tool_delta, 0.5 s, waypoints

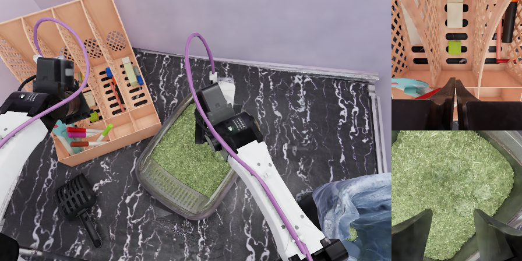R 54 658 219, 0 89 46, 100 1 -3, 61. L -318 654 283, -20 85 48, 92 0 38, 0. Camera 775, 0 94 33, 100 0 0

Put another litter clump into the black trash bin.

R506503506496503502499 L500500500
